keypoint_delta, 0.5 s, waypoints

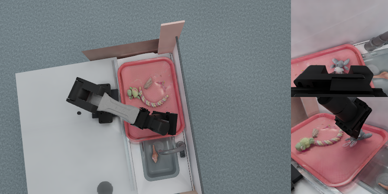R 79 1125 20, 62 78 8, -9 17 -98, 19. Camera 1168, 0 99 11, 100 0 0

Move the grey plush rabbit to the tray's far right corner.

R508504500504497484509490520
